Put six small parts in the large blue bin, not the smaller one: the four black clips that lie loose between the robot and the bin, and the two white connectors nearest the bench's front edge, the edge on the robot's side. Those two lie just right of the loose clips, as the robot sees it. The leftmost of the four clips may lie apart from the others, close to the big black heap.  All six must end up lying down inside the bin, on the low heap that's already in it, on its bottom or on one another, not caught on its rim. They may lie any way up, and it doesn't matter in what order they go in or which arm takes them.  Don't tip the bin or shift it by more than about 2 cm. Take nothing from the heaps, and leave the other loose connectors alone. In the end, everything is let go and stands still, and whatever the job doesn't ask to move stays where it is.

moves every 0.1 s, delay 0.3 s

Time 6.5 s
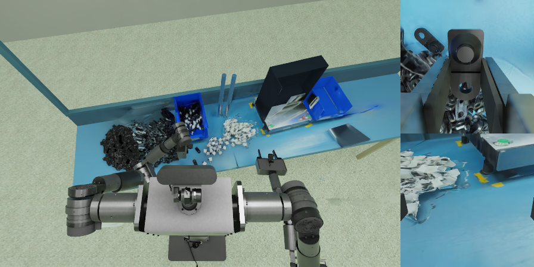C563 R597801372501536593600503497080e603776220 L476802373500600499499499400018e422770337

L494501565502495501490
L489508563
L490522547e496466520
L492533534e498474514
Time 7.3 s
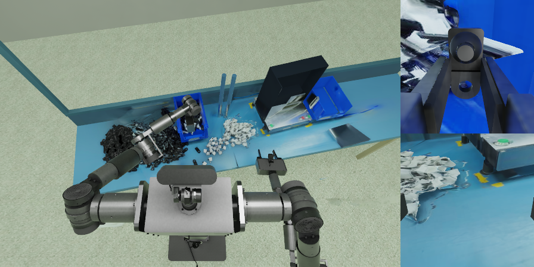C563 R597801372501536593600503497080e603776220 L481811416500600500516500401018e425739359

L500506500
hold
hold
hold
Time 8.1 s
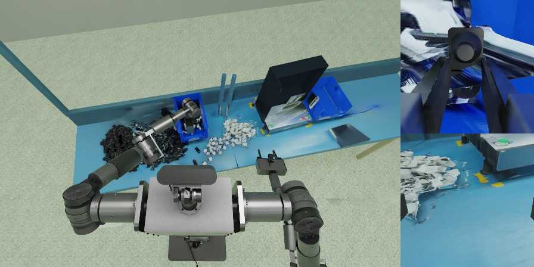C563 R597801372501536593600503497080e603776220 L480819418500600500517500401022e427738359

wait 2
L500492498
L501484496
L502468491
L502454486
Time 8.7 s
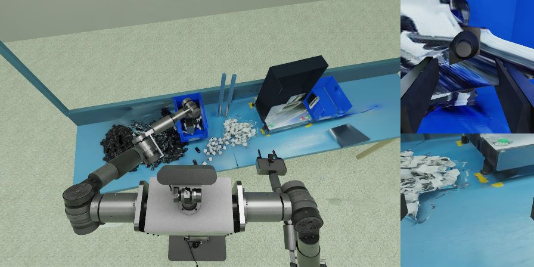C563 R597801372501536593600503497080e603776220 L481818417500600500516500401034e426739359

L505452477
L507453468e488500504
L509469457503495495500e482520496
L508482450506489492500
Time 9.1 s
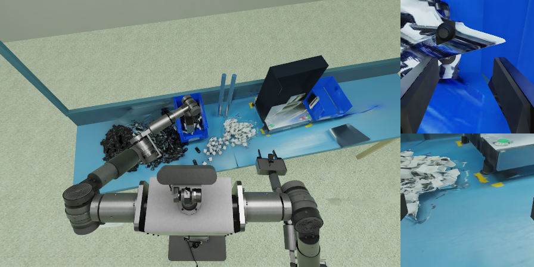C563 R597801372501536593600503497080e603776220 L482803411500600499517499401034e423740359

L502496442506487490500
L495502441506486490500
L472511459506486490500
L454515478506486489500
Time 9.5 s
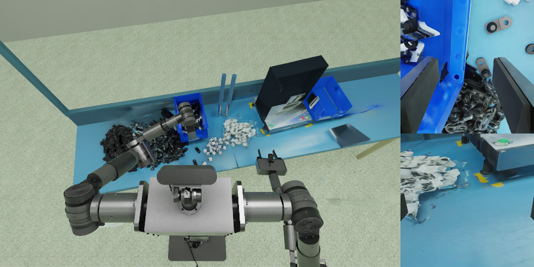C563 R597801372501536593600503497080e603776220 L485790392508600506529503404034e415750356

L460534489505485490500
L474551494505486492500e464549443
L484550494504489494500e481543442
L494543492502491494500
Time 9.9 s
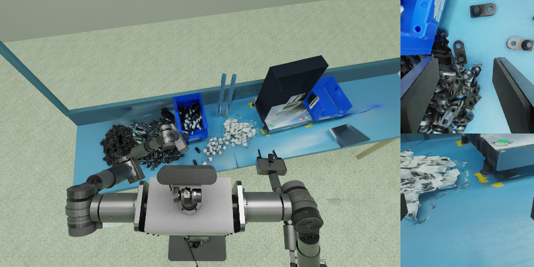C563 R597801372501536593600503497080e603776220 L473794379521596520551506414034e401771342

L497529495501494496500
L497518496500496499500e507515471
L499508499e511510480
L503503496
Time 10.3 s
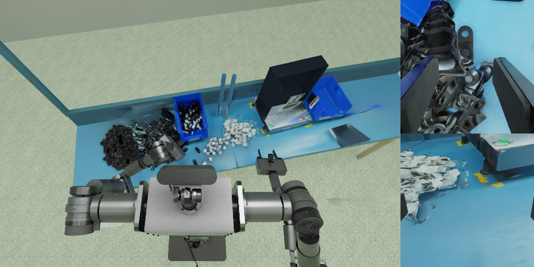C563 R597801372501536593600503497080e603776220 L468811378527592530565506424034e391786323

hold
hold
L503507505
L505514508500501500500
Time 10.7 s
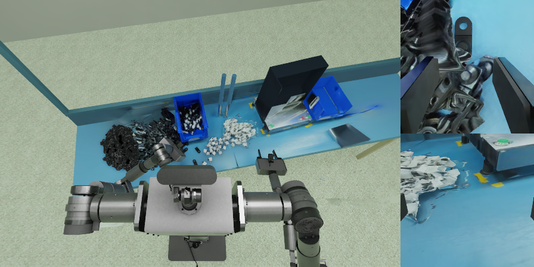C563 R597801372501536593600503497080e603776220 L468814377527591531567505426034e393789317

L506520510
L507525511500501500500e510505487
L505522508e512506485
L506518503
L504512503
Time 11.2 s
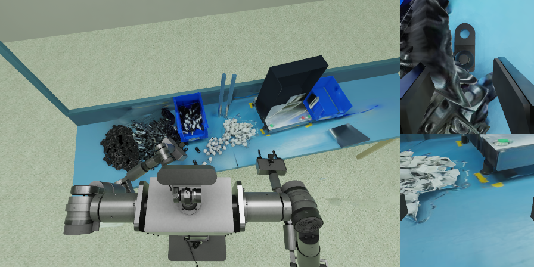C563 R597801372501536593600503497080e603776220 L470821382527591531566506425034e393790316

L501507502
L501503501
Le504501496
Le504501496
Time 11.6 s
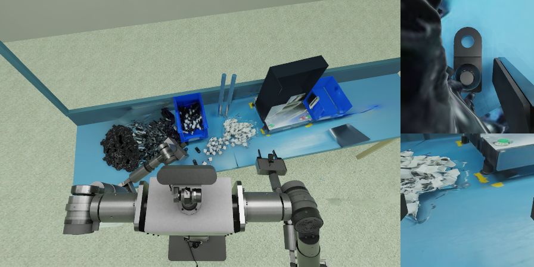C563 R597801372501536593600503497080e603776220 L472827384528591531566505425034e395791313

hold
hold
hold
L500500500500500500466
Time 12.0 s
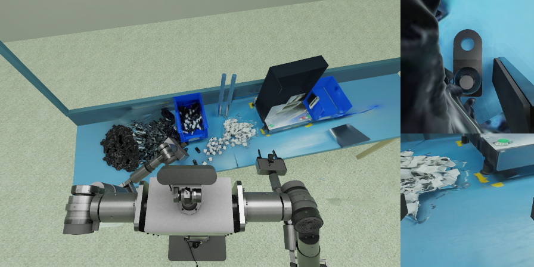C563 R597801372501536593600503497080e603776220 L472828384528591531566505425034e396791312

L500500500500500500466
L500501500500500500488
L500500500500500500488
L500500500500500500488
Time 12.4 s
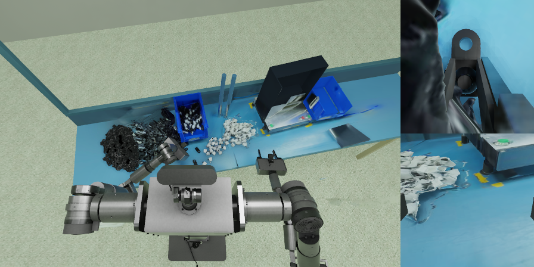C563 R597801372501536593600503497080e603776220 L472828384528591531566505425013e396791312

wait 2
L500491499
L500481499
L501460501498506503490
L501444501496511506490
L507433508496514506490
L511431509495517507490
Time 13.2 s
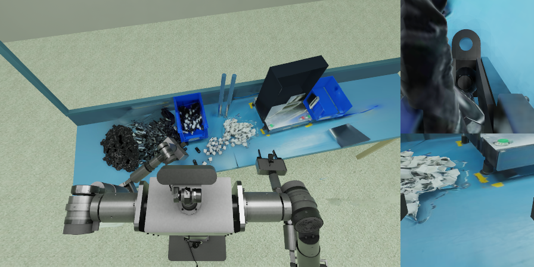C563 R597801372501536593600503497080e603776220 L471823382526592528564505424012e398789315

L526445521495518508490
L539462532495518509490e530434560
L524479549495517509490e513428559
L504490565496517510490
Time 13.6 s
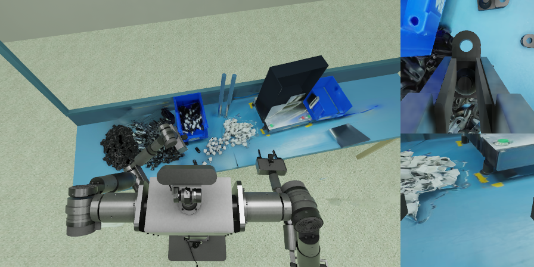C563 R597801372501536593600503497080e603776220 L474799384520597514544503410012e409774336

L492505566497509507490
L490514562498503503490
L490529547e504463516
L492538534e506474509
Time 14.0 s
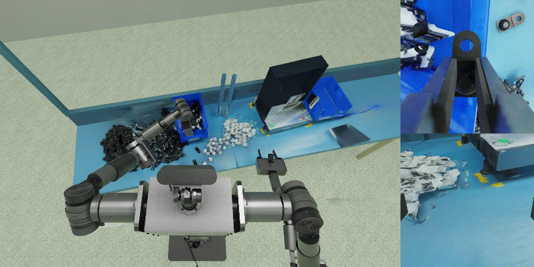C563 R597801372501536593600503497080e603776220 L482793405510600502518500402011e417748357

L492536523
L495532513
L499521507
L500512502
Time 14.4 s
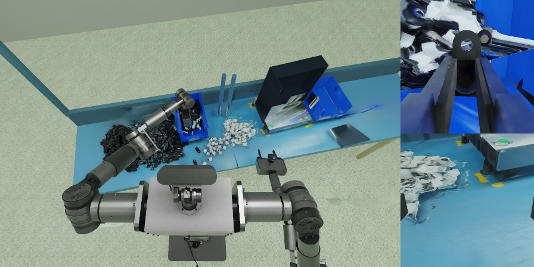C563 R597801372501536593600503497080e603776220 L479807423508600500516499401011e420734363

L501505501
hold
hold
hold
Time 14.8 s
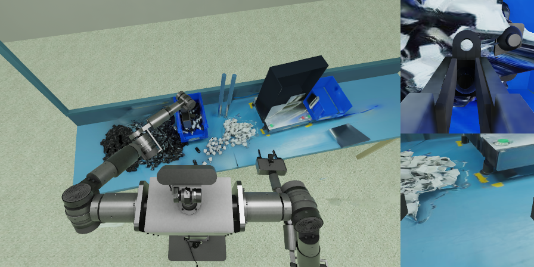C563 R597801372501536593600503497080e603776220 L479815426508600500517498401011e424732362

hold
L500500500501500500523
L500500500500500500523
L500500500500500500511
hold
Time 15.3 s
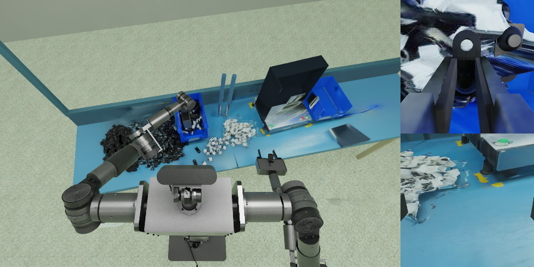C563 R597801372501536593600503497080e603776220 L479815426508600500516499401017e425732362

hold
hold
L500491500
L500482499
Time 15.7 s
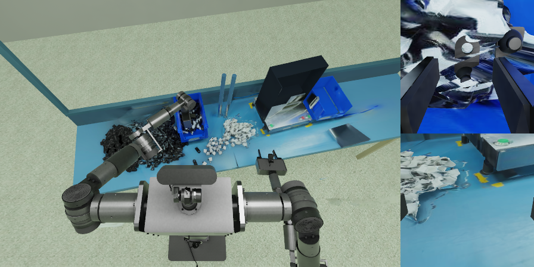C563 R597801372501536593600503497080e603776220 L479815426508600500516499401034e424732362

L502467489
L504454479
L508464463501504500500
L509477451501507500500
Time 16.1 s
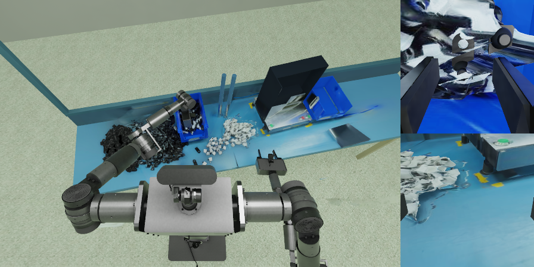C563 R597801372501536593600503497080e603776220 L479809424507600500517499401034e423733362

L510491448500521500500e486521495
L509500450501533501500e490516495
L507506452502534502500
L509510451501534502500
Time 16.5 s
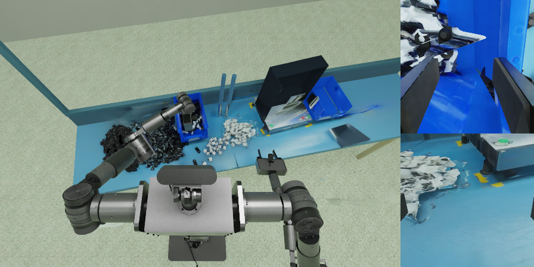C563 R597801372501536593600503497080e603776220 L483795408507600500506500400034e416740361

L508517452501535502500
L508522454501535502500e506528482
L506526458501534502500e509532477
L509530458500532501500
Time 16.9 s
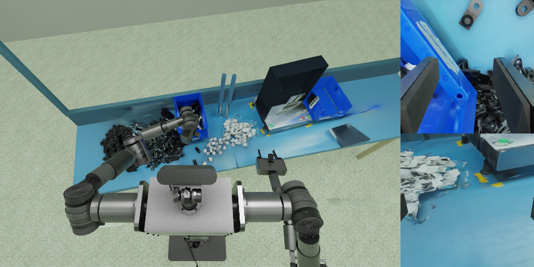C563 R597801372501536593600503497080e603776220 L487797387504600499455501411034e414747359

L506528467500526502500
L505524475500522501500e513531470
L505517481499514500500e510524475
L503511486498507500500
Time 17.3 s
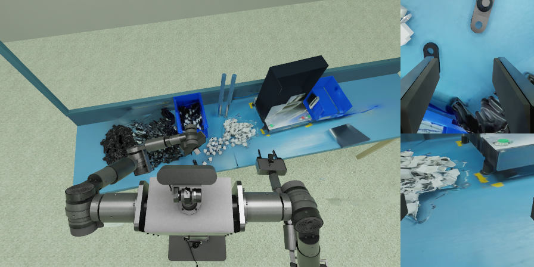C563 R597801372501536593600503497080e603776220 L489808370500600500417500444034e416758351

L501505494500504500500
Le502504495
Le503504495
hold
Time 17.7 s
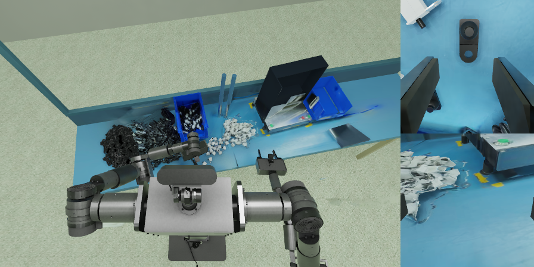C563 R597801372501536593600503497080e603776220 L490815364500600500408500461034e419766343

hold
hold
hold
L500507499
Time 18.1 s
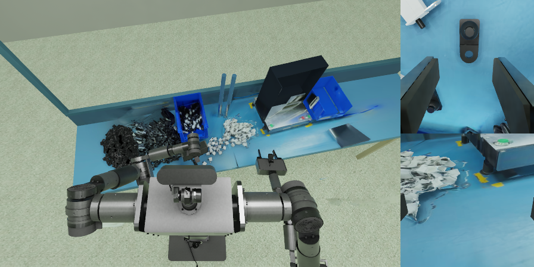C563 R597801372501536593600503497080e603776220 L490815364500600500408500461034e419767342

L499515497500501500500
L499523496e502516482
L499528497499501501500e504519478
L501525494
L500519497
L499513499e503510486
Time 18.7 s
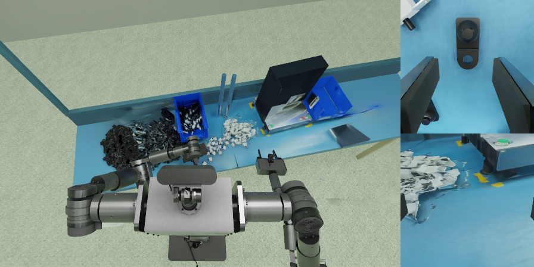C563 R597801372501536593600503497080e603776220 L490822363500600501407500463034e419771338

L499508499e506510484
L502504496
L501501498
hold
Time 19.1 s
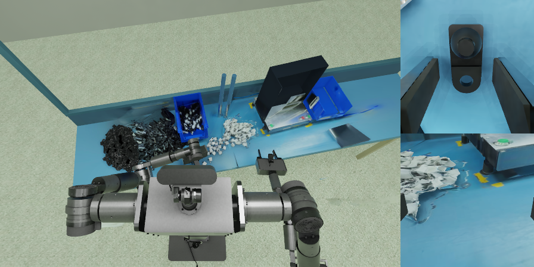C563 R597801372501536593600503497080e603776220 L490829363499600501407500463034e420775333

hold
L500500500500500500466
L500500500500500500466
L500500500500500500482
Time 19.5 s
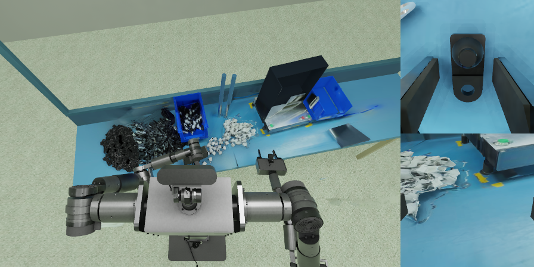C563 R597801372501536593600503497080e603776220 L490829362500600500407500463034e420776332

L500500500500500500482
L500500500500500500482
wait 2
L500492500
L500484500
L501467503501492499490
L500453505503483498490e515494499
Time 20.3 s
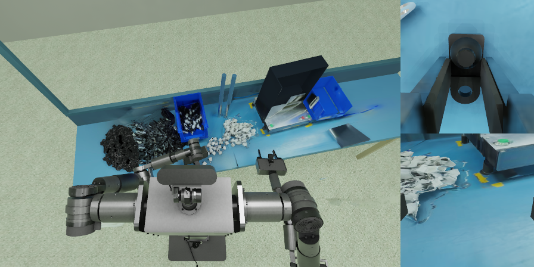C563 R597801372501536593600503497080e603776220 L490829362499600500407499463018e421776332

L500450515504475497490e517491501
L499452523504469496490
L496462536504468497490
L493472545504468497490e497476528
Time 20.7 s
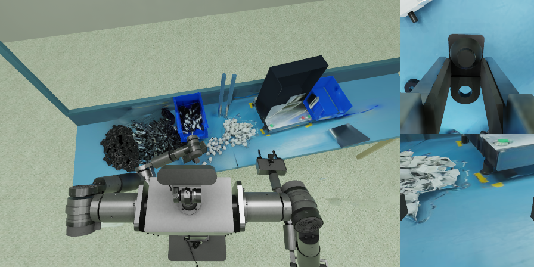C563 R597801372501536593600503497080e603776220 L489814364500600502416501446018e424773333

L489482552505467498490
L487492556505467498490
L489497554504467498490e493479522
L488499553504467498490e493476524
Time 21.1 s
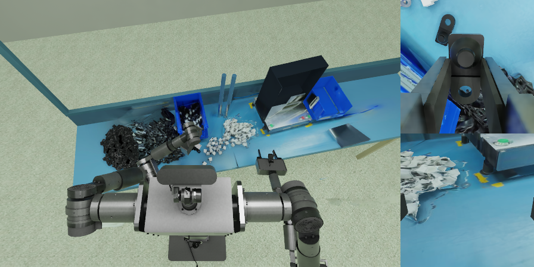C563 R597801372501536593600503497080e603776220 L487800380502600508453508412018e427766340

L485498557504473499490
L486499557503477499490
L486505556502487500490e492463527
L487511556e491455529
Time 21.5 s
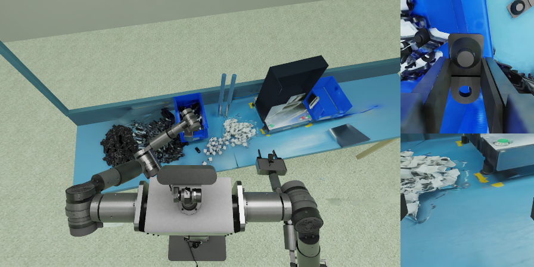C563 R597801372501536593600503497080e603776220 L482799403500599514500514401018e425757348

L484521549
L489529535
L494530518
L497526508e505487504
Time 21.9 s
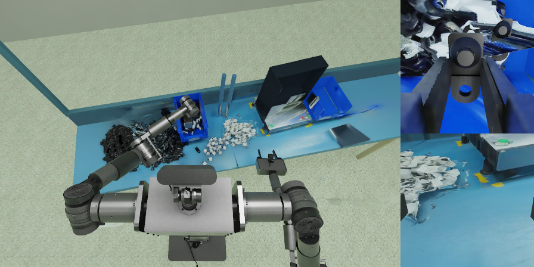C563 R597801372501536593600503497080e603776220 L478804427498599517516517403018e424743358

L498519503e502491503
L496511502
L498505501
hold
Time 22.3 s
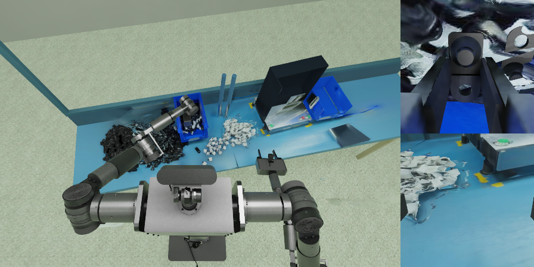C563 R597801372501536593600503497080e603776220 L476817434498599516516516403018e426736360

hold
hold
L500500500500500500516
L500500500500500500516
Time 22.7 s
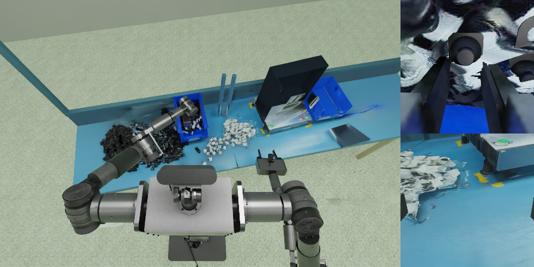C563 R597801372501536593600503497080e603776220 L474819435497599516517517403018e426736360

L500500500500500500507
hold
hold
hold
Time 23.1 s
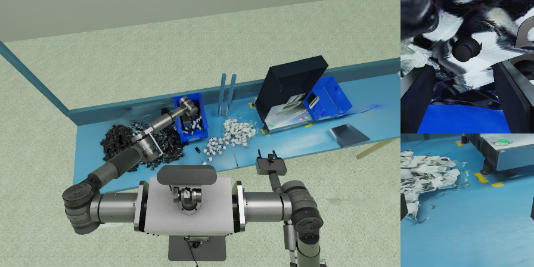C563 R597801372501536593600503497080e603776220 L474819435497599516517517403034e426736360

L501491498
L501482496
L503465488500508501500
L505450480500516502500
L512453468500526503500
L516459458500533504500
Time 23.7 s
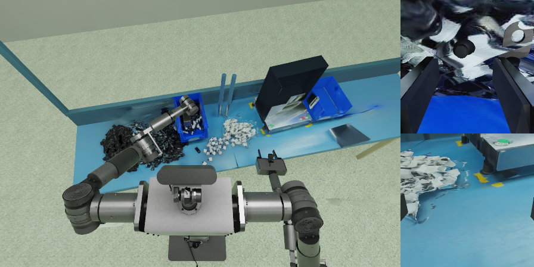C563 R597801372501536593600503497080e603776220 L476812432497599516514516402034e424737360

L520474449499533504500
L523486444499534505500
L524500441499534505500
L524509441500534504500
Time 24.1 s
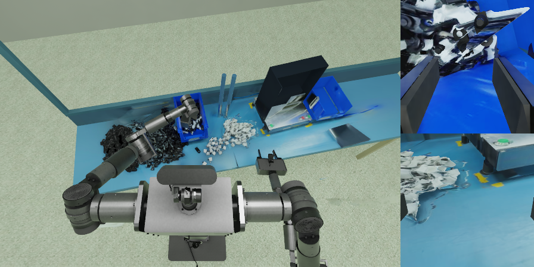C563 R597801372501536593600503497080e603776220 L481793417498599516472515405034e419739361

L520526448499534505500e508531480
L517540456499533505500e513541471
L513544469498520502500
L506542483498509501500
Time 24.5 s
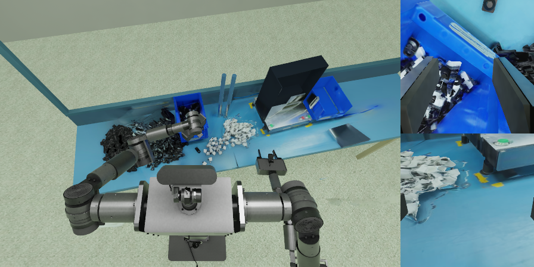C563 R597801372501536593600503497080e603776220 L491794393499599517427511433034e419746358

L500529493499504501500e505524479
L500519495e506519482
L502510496
L501503497
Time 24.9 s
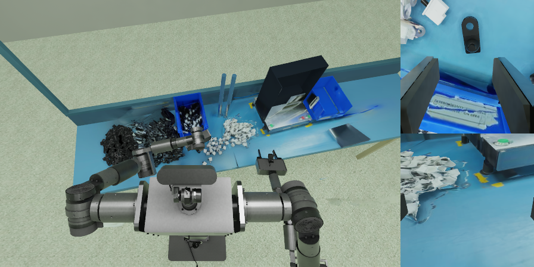C563 R597801372501536593600503497080e603776220 L495810383500599516411507455034e422758349

hold
hold
hold
L500508502
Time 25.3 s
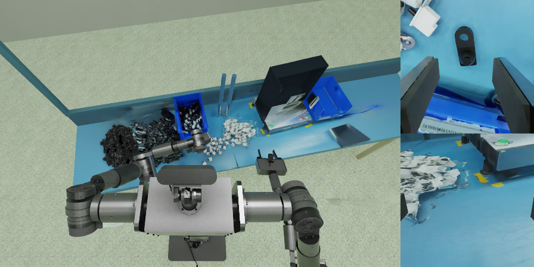C563 R597801372501536593600503497080e603776220 L495814381500599515411507455034e423763345

L500515505
L499522506
L499527505e505514484
L498524503e507515481
L501521498
L500513500
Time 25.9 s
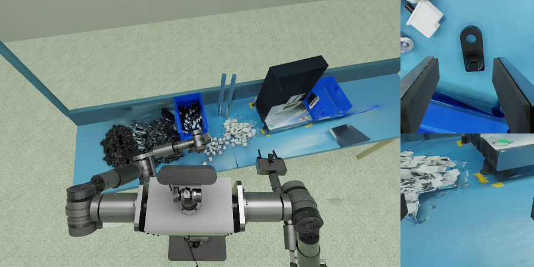C563 R597801372501536593600503497080e603776220 L495821384500599516411507455034e423764344

L499508501
L499504500e505505492
Le505505493
L502501498
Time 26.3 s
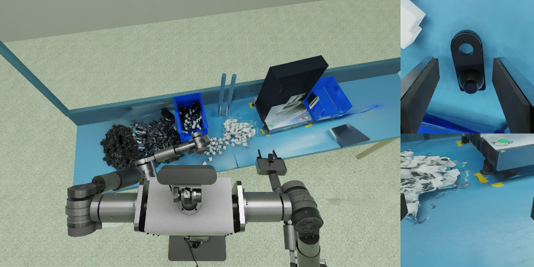C563 R597801372501536593600503497080e603776220 L495828384500599515411507455034e424768339

hold
hold
hold
L499500499500500500466
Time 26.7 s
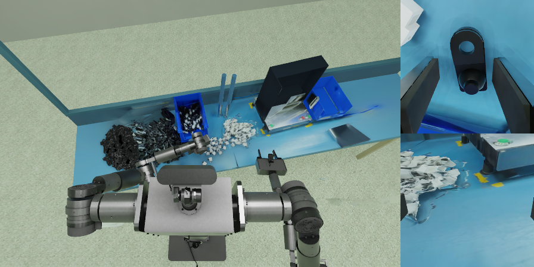C563 R597801372501536593600503497080e603776220 L495829385500599516411507455034e425769337

L498500499500500500466
L499500500500500500487
L500500499500500500489
L500491498500500500489
L500481497500500500489
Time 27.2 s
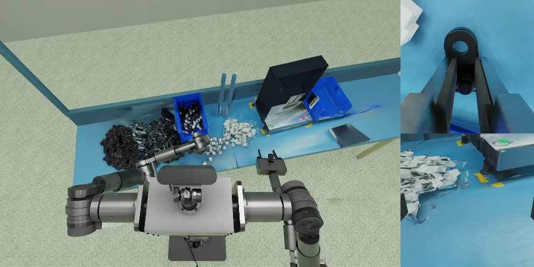C563 R597801372501536593600503497080e603776220 L495828385500599516411507455011e425769337

L501462495e509495500
L502446494e512489505
L503441507500485494490
L500441523499470490490
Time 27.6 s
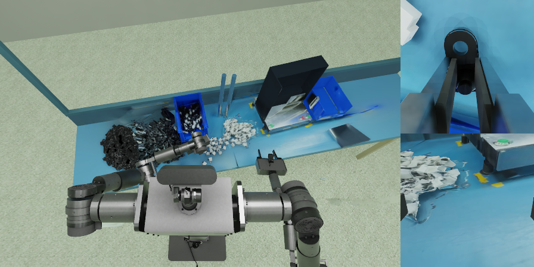C563 R597801372501536593600503497080e603776220 L494823383499599515411506455011e425768338

L496457544499467490490
L493472560500467490490
L490486564499466490490
L490496565499466490490e489472523
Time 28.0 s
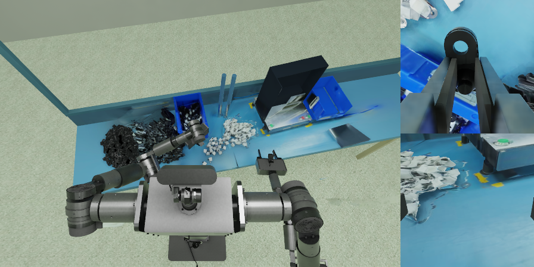C563 R597801372501536593600503497080e603776220 L494800388504599513429512431011e427760345

L489508563498467490490e489474521
L486515563498467491490
L489526551498471492490
L493534539499476493490
